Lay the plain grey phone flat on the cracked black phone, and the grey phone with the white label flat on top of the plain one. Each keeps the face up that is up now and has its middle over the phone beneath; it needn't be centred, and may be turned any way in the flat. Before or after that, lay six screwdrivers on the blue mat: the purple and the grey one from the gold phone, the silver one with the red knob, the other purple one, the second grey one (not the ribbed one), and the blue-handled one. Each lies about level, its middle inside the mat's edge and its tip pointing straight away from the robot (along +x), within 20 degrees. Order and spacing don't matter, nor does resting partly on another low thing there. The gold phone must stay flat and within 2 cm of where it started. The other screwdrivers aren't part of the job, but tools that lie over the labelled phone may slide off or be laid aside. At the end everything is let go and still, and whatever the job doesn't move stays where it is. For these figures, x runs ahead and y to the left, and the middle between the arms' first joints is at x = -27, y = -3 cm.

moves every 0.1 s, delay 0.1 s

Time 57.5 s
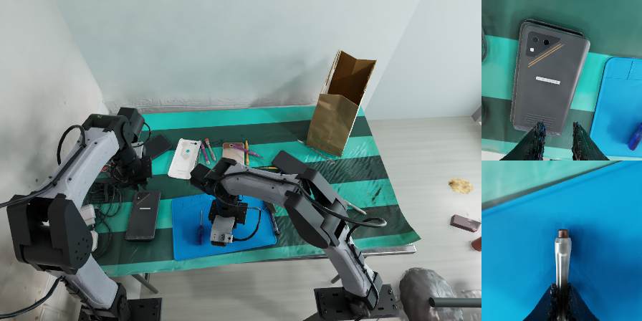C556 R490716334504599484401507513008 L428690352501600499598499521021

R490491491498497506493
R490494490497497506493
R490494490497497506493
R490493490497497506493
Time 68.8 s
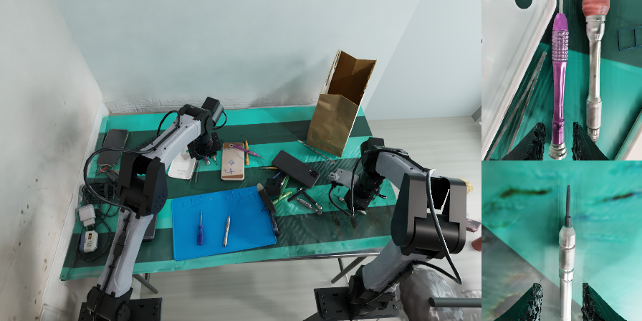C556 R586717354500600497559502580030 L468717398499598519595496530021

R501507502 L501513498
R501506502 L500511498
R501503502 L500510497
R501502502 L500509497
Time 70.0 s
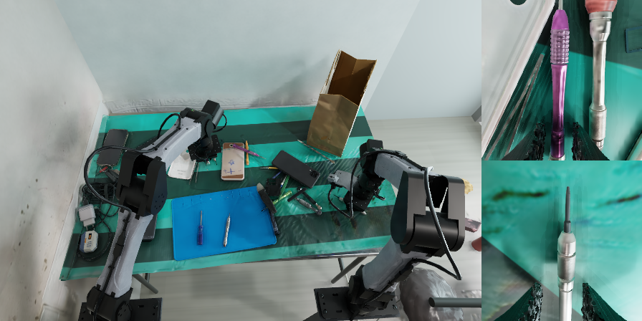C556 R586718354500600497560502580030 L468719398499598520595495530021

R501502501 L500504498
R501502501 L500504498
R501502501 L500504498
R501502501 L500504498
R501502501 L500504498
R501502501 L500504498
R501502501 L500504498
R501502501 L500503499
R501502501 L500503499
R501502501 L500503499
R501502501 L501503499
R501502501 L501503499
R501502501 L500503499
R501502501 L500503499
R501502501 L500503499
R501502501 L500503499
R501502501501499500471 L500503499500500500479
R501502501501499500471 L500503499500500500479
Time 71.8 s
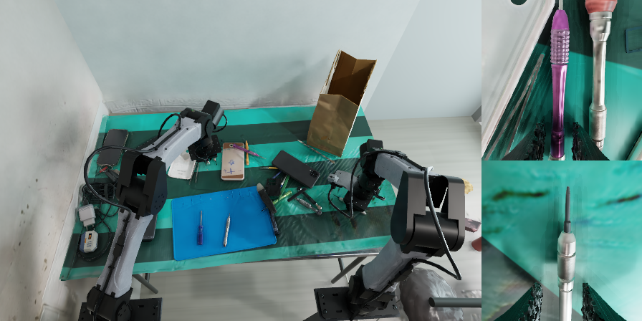C556 R586718354500600498560501580021 L468720398498598520595496530015

R500502499500499500489 L501503499500500500493
R500502498499499501492 L501502499500500500493
R500502498499499501492 L502503499500500500493
R499502498499500501492 L502503499
R500496498 L502497499
R500491498 L502491499
R499477498 L502477499
R499464498 L503463500501501498493
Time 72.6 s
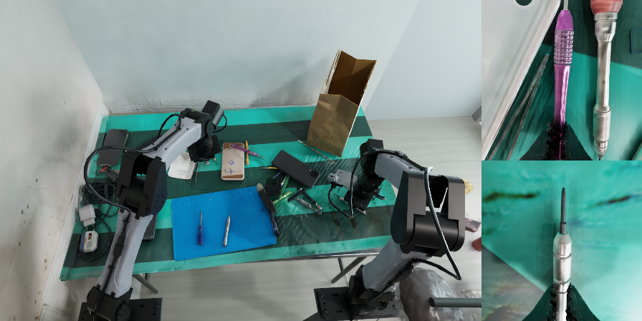C556 R587718354501600499560501580009 L468720398497598520595497530008

R497452499 L502452498
R495442502502500500492 L500445497503501498493
R484445497502504500492 L496448484503502499493
R473451491501507500492 L494450471502503499493
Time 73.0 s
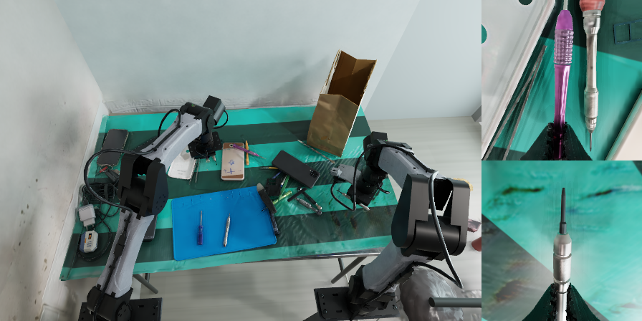C556 R587710355500600498560501580009 L469714397497598518596498530008

R462463486499511500492 L492451461503504499493
R456470485499514500492 L493448463507505497493
R456473487501517500492 L495450467510505496493
R469476491502515500492 L499457484511504495493
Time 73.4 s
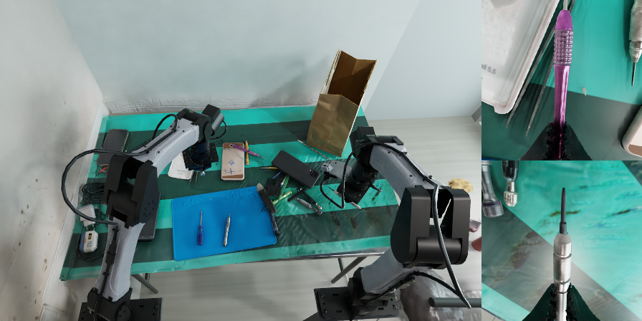C556 R576703352501600497565502576009 L466711380494599510596503526008

R469480490502516500492 L500462486511504495493
R466483488501517500492 L498467481511505496493
R457484486501518500492 L495469470509505496493
R467484487501515500492 L498465482510505496493
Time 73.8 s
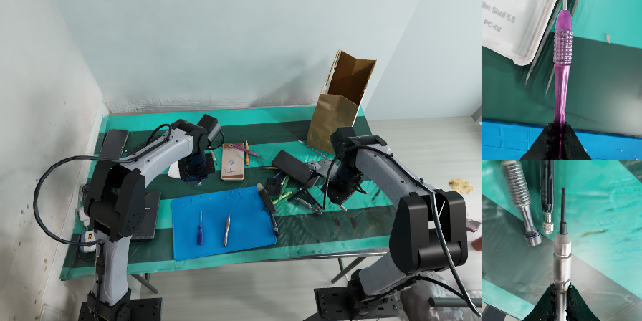C556 R565701350501600497574501567009 L464709369494599510597504523008

R468485487501517500492 L500464486512505495493
R466485487501518500492 L498468482511505496493
R458486485502518500492 L494471470510505497493
R468486488502515500492 L497470481510504497493
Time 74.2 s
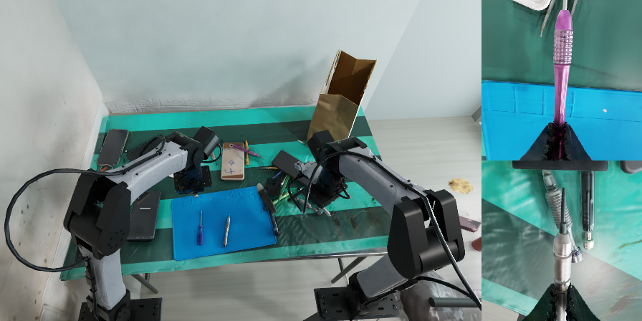C556 R554701347501600497582501558009 L463708358495599511598503519008

R469485490502516500492 L497470483511504496493
R466485491502518501492 L495472481510504496493
R457485490502518501492 L492475470509504498493
R465486494501515501492 L495473481509503497493
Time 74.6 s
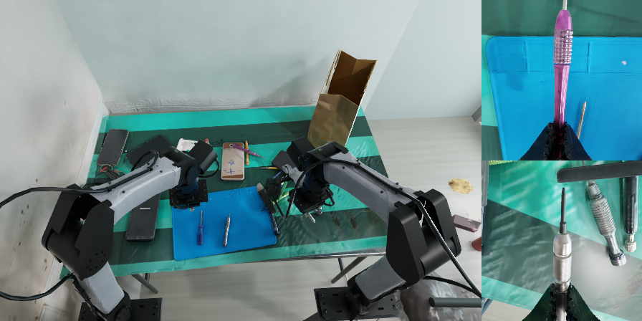C556 R543701342501600498588500547009 L462707347496599511599503513008

R466487495501516501492 L496476482510503497493
R464488493500518500492 L494481479509502497493
R455487490501518501492 L491485470508502498493
R464487492501514501492 L495481483509501497493
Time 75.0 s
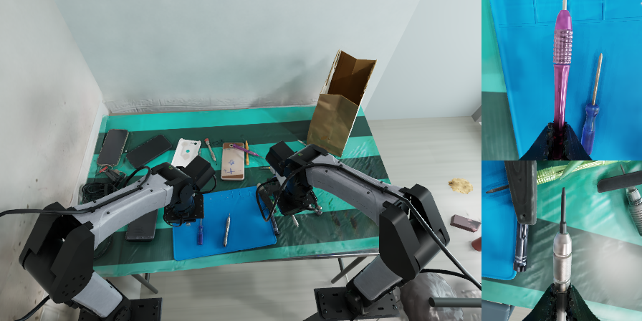C556 R532701340501600498593500536009 L460706335496599511600503508008

R467490492501516501492 L496486489510500497493
R464494493501517501492 L496492491509500497493
R459496492501516501492 L495497487509501498493
R458503492501515501492 L498501493509500497493
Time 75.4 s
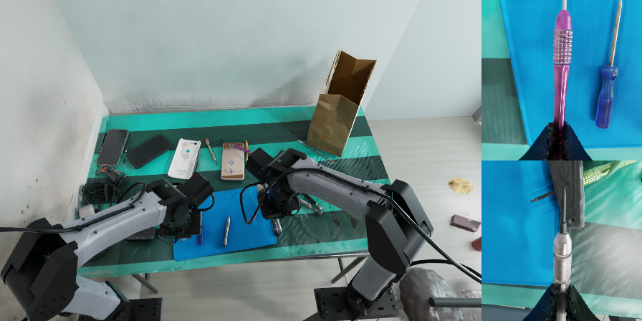C556 R522702337502600497597499524009 L459709326496599511600504505008

R461508495502515502492 L501504500510499496493
R470505500503513503492 L502500507510498495493
R474507503504510504492 L504498511510498495493
R477507505504507505492 L506495515511499495493
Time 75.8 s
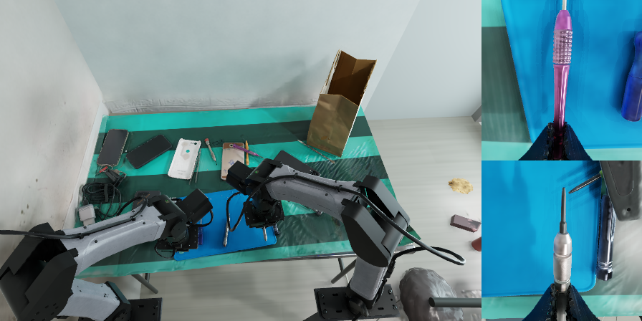C556 R514708333505600496599496513009 L457715320495599511600505504008

R480508504504505505492 L506494515510499495493
R484510501502503504492 L505494515510499496493
R488510499502502503492 L505494515509499496493
R490508499 L505494514508499497493
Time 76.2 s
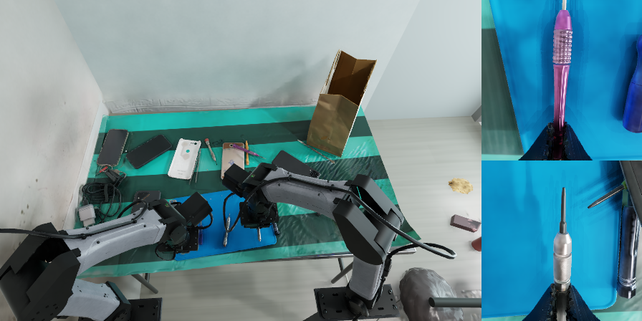C556 R511712334503600498600498508009 L457718321496599513600503504008

R490504499 L504492513508499497493
R490503499 L503492513507499498493
R490503499 L502494512507499498493
R492505498 L502495512507499498493
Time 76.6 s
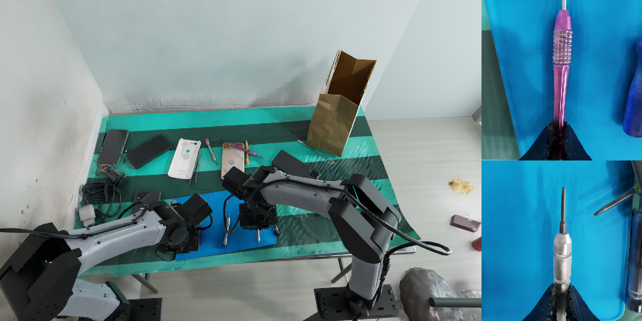C556 R511715334502600498600498507009 L458718321497599514600503504008

R492505498 L502496512507499498493
R492504498 L502496512506499498493
R491501499 L502495512506499498493
R491499499 L502495512506499498493
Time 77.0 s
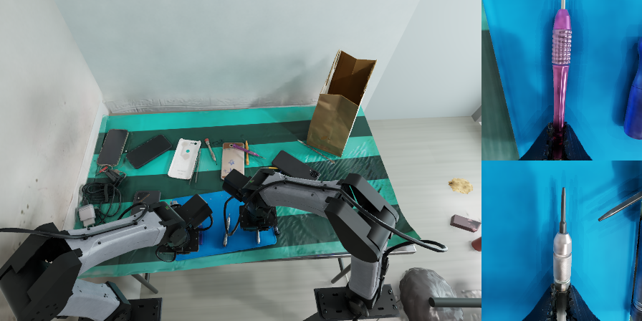C556 R511717334502600498600498507009 L458719321497599514600503504008

R492498498 L502495512506499498493
R492497498 L502495512506499498493
R492497498 L502494512506499498493
R492497498 L503494512506499498493
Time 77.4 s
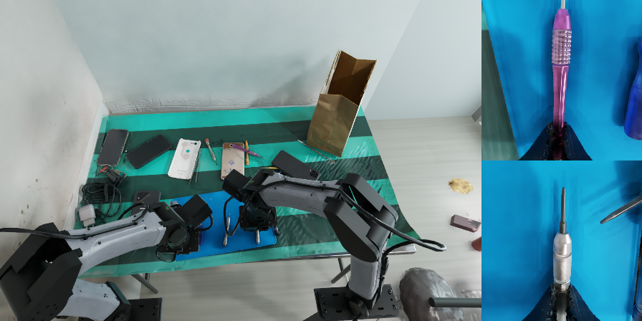C556 R511717334502600498600498507009 L458719321497599514600503504008

R493497499 L503494512506499498493
R493497499 L502494512506499498493
R494497499 L503494511506499498493
R494497499 L503494511506499498493
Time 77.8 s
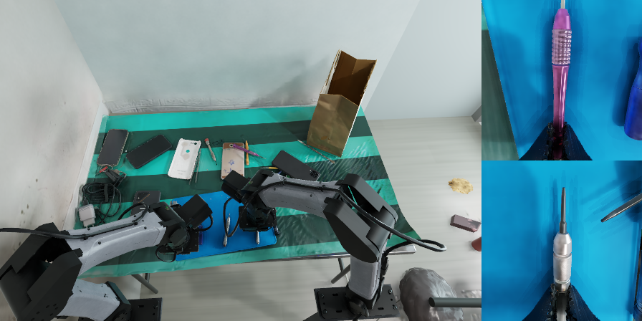C556 R510717334503600499600497507009 L458719321497599514600502504008

R494497500 L503494511506499498493
R498497502 L503494511506499498493
R502497506 L503494511506499498493
R503498506 L503494511506499498493
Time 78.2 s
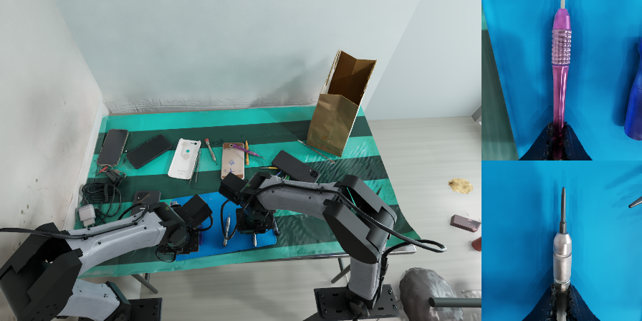C556 R508717332500600498600500509009 L458719321497599514600502504008

R503498505 L503494511506499498493
R503499504 L503494511506499498493
R503499503 L503494511506499498493
R503499503 L503494511506499498493
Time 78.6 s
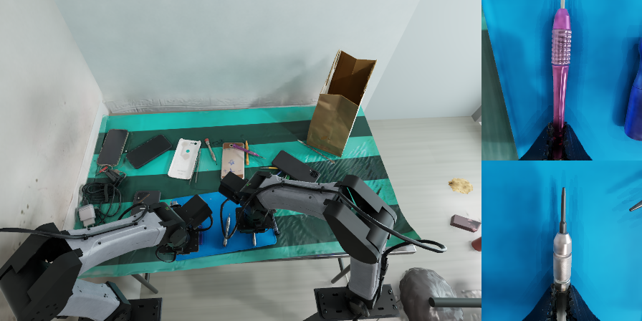C556 R508717333500600499600500509009 L458719321497599515600502504008

R502500501 L503494511506499498493
L503494511506499498493
L503494511506499498493
L503494511505499498493
L503494511505499498493
L503494511506499498493
L503494510505499499493
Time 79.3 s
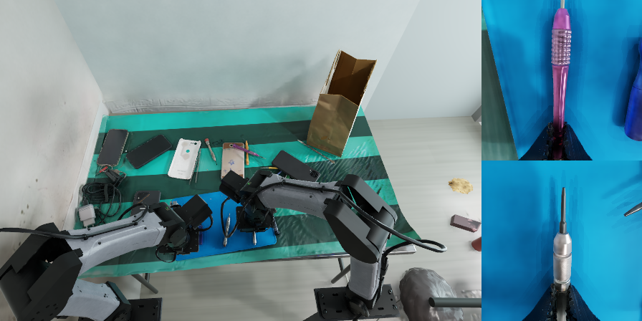C556 R508717333500600499600500508009 L458719321497599515600502504008

L503494509505499499493
L499495502
L498496498
L498496497
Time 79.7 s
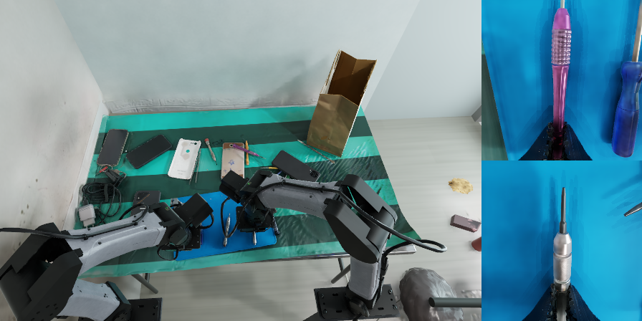C556 R508717333500600499600500508009 L459719324498598521600501504008

L499496497
L499496497
L499497498
L500498498
L501498499
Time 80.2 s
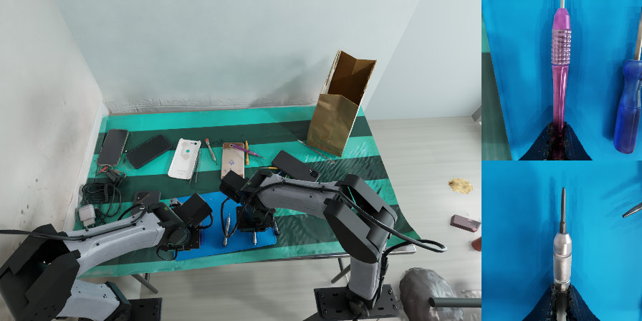C556 R508717333500600499600500508009 L458718324498598521600501505008

L502498500
L502498500
L502499500
hold
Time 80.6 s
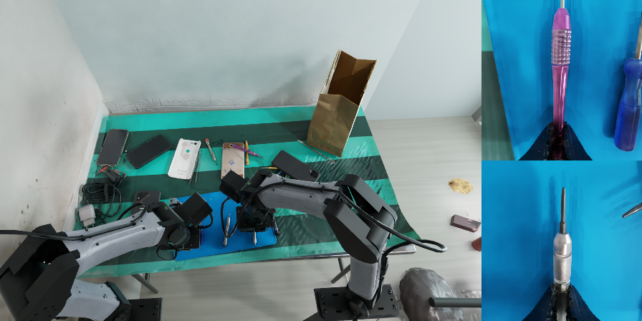C556 R508717333500600499600500508009 L458718324498598520600501505008

hold
R501500500499500499522 L502500500499501499523
R501499500499500499522 L501500499499501499523
R501495499499500499517 L501495499499501499518
R501490499 L501491499
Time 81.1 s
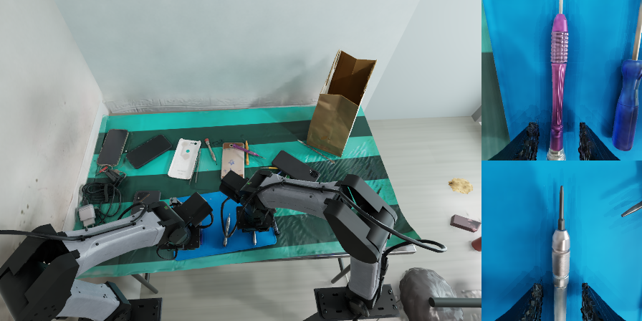C556 R508717333500600499600500508029 L458717324498598521600501505030

R500480500 L501479499
R500470500 L500470498
R504463500500499501500 L499469502499500500500
R510461499500497501500 L498473504
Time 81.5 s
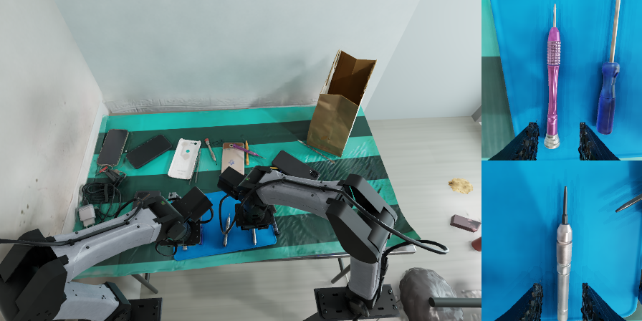C556 R507712334501600498600499508029 L460710326500597523600499505030

R524462499500493501500 L498481515498498502500
R534463500501489501500 L500487525499497503500
R532470500501489501500 L501494524498499503500
R536477498500486500500 L503502528498500504500
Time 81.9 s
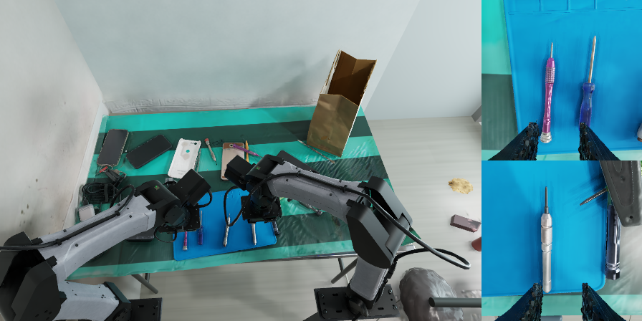C556 R513702336500600499599500511029 L461700333501597525599496510030

R542485495499483498500 L503505532499500504500
R548489495498481498500 L506505539500499503500
R550488496499480499500 L507505543501498502500
R548488496499479499500 L508506545502498502500
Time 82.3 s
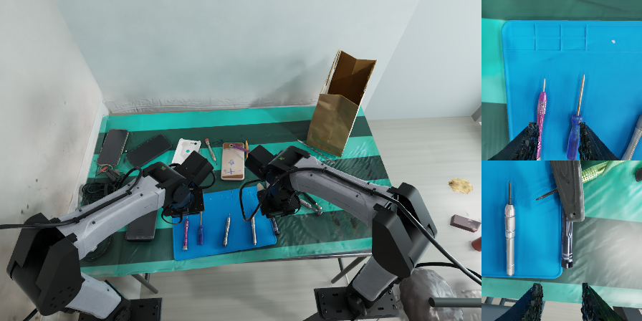C556 R524697337500600499597500522029 L462699344499597525599497515030

R547489496499478499500 L508507546503498502500
R547491495499477499500 L508508547503499502500
R547491495499477500500 L507508548504498502500
R547491494499477500500 L507507549504498502500
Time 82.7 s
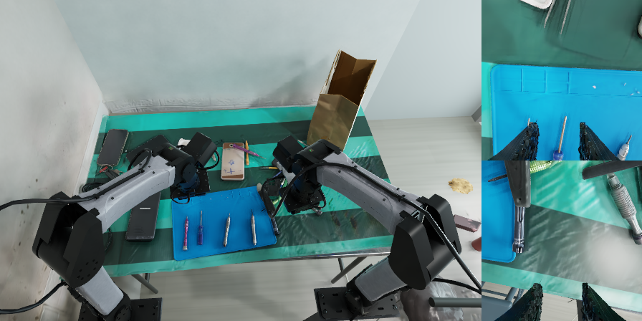C556 R539693339500600499593500537029 L464698357499596527598496519030

R544491495500477500500 L507508550504498502500
R543492494499476500500 L507509551504498503500
R542493493499476500500 L506510549504497503500
R537494493499478500500 L505511548503497504500
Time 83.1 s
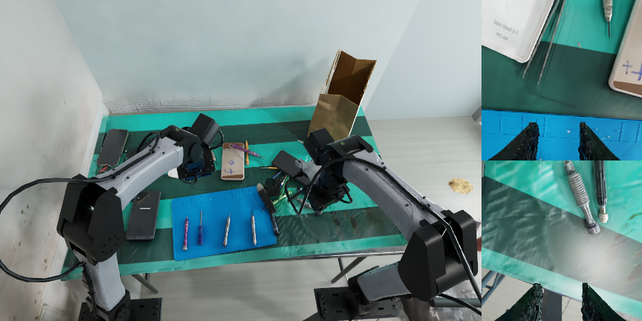C556 R554690341500600500586500551029 L467697373499595532597493524030

R531495492499480500500 L504512546503497504500
R527496493499481500500 L503513546503497504500
R521497493499484501500 L501516544502496504500
R517496494499486501500 L501518545502496504500
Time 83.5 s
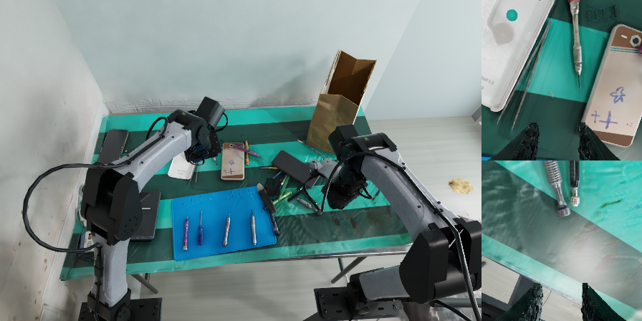C556 R565689342501600498577500564029 L471695390500593538596489527030

R511496494500488501500 L500520539501496504500
R509495495501490501500 L500522535500496504500
R508495496501492501500 L499524530499496504500
R506495496502493502500 L498524523499497504500
